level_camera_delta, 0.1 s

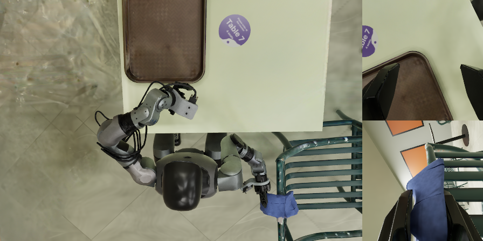R 307 1301 -665, 21 -6 -98, 31 95 1, 22. L -19 1107 -187, 49 87 -11, -42 12 -90, 65. Camera 1361, -3 97 -23, 100 3 0

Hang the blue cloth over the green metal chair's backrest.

R500500500500500500540 L500500500500500500501
